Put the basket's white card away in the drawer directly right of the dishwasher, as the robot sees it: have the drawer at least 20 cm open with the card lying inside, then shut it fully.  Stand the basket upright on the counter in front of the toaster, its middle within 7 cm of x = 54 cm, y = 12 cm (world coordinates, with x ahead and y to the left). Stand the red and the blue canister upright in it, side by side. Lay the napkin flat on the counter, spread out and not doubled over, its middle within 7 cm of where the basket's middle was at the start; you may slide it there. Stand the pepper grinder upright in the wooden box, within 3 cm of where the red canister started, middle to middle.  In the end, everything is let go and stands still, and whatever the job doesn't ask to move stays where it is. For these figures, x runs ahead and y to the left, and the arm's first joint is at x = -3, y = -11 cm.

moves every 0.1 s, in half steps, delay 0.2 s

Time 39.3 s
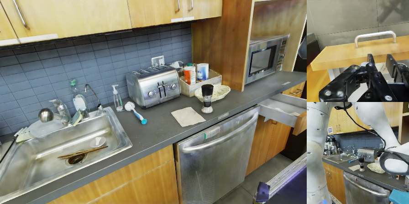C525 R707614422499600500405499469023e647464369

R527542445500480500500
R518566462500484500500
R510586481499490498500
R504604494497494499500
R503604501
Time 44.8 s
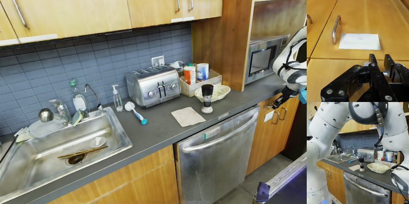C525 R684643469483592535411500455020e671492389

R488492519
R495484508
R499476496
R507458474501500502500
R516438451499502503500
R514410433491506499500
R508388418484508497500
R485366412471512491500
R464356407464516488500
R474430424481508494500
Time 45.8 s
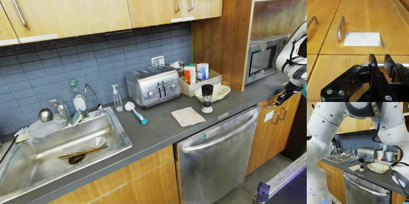C525 R687635467484593533409500458020e667486386

R467430421478512493500
R473430408472516493500
R490442410471516491500
R470408413469520490500
R445392409467524491500
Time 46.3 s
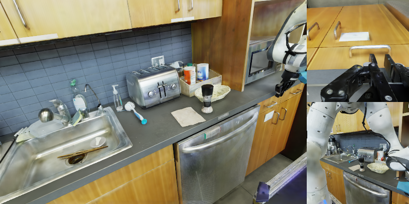C525 R681618463492598520407500463020e649472380

R430380402464530490500
R410380399469534492500
R398390397475536494500
R404416401482534496500
R414438406487530498500
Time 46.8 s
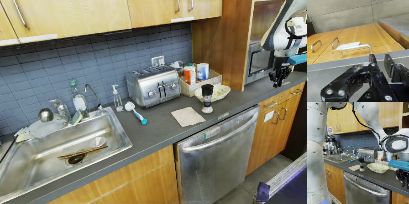C525 R669598456503600502403503477020e638462367

R423454411491528499500
R448474423492520501500
R447476426494520500500
R442474428493520498500
R431470427493522498500
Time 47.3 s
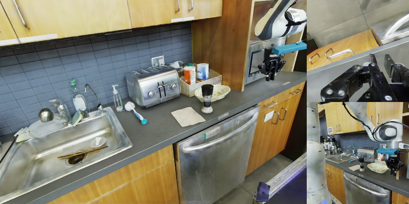C525 R652585449505600496400505494020e636456352

R442476434494516500500
R442474434494516500500
R443472431493518498500
R436468430490522497500
R449476436493516498500
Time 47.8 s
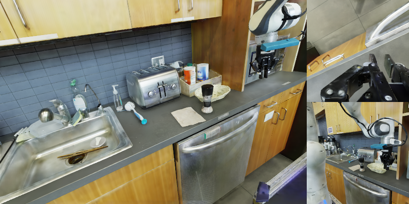C525 R639578445506600493400506506020e636454345

R448478438493516498500
R447478436493518498500
R437476434493522498500
R451482441493518498500
R446484441496518499500
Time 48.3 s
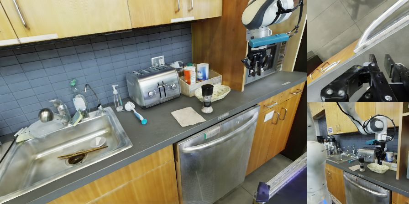C525 R626572440507599491402508517020e636453339

R442484440494518500500
R430482438494520500500
R444488442494516502500
R441488443494518502500
R439490444494520502500
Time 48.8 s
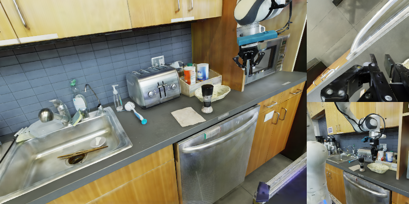C525 R612567435508599490405511528020e635453335

R429490441494522502500
R445494448494518502500
R443496449494516502500
R440496447494518502500
R431496444494520502500
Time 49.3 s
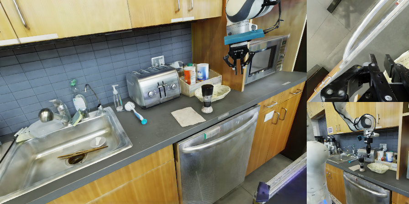C525 R598563430508599491408511538020e635453333

R447500449494516502500
R445502450496516501500
R443504450497518503500
R432504448497520503500
R447506455497516503500
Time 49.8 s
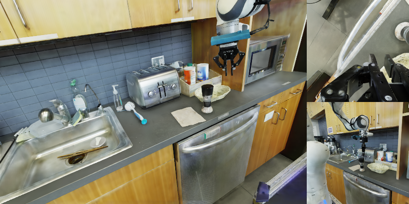C525 R584562425506599491412510547020e633453332

R446508456499516503500
R442512459499518503500
R431514457499520503500
R445516465499516503500
R441520468499516503500
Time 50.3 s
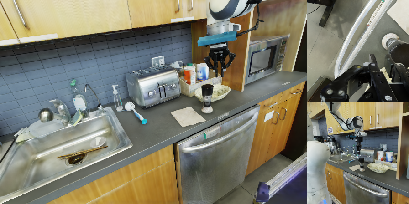C525 R570560419505600493417508556020e632453331

R437522472499518503500
R426524472499520503500
R445524478496514501500
R443534485497514503500
R440544494497514503500
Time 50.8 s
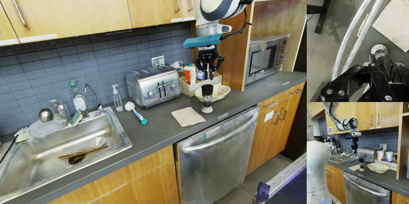C525 R556560413504600496423505564020e629453332

R448546498497514503500
R447560507499512503500
R451570518499510503500
R460570523500508500500
R472570529
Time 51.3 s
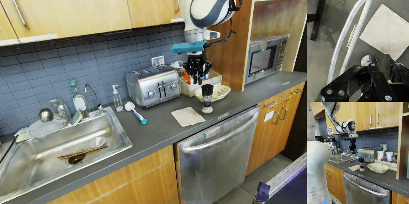C525 R543564413501600498428502569020e624454338

R483566530499502498500
R491560529500502500500
R496552525
R503546520
R510536516
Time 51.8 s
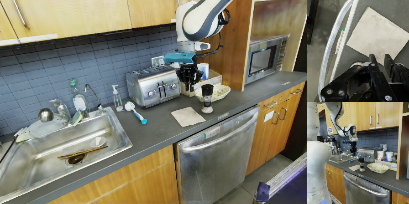C525 R535573417500600499430500571020e617456346

R511532513
R514530514499500498500
R514532514
R514534514
R514536514501500497500
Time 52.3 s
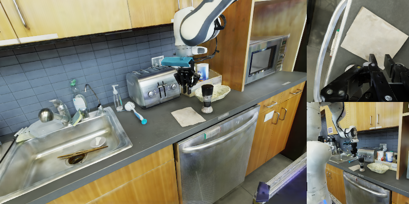C525 R533576419499600500430500571020e615457350

R517532511
R520526508
R520522503
R522518503
R522518503
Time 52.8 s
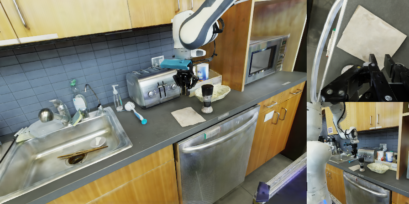C525 R532578421499600501430499571020e613458352

R522520503
R522518503
R520514501
R515508501
R510502498
R506500498
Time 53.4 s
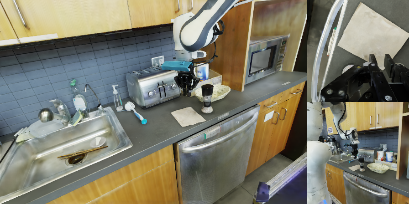C525 R533581422500600500430500571020e613459353

R503496497
R501496497
R501494497
R501494497
R501494497
R501496497
R501498497
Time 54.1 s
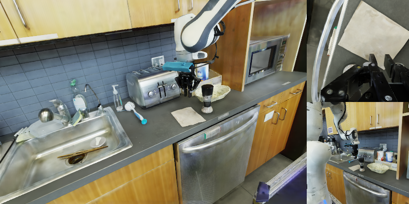C525 R534581422500600500430500571020e613459353

hold
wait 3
R497514499
R497528499
R496556499
R492582503
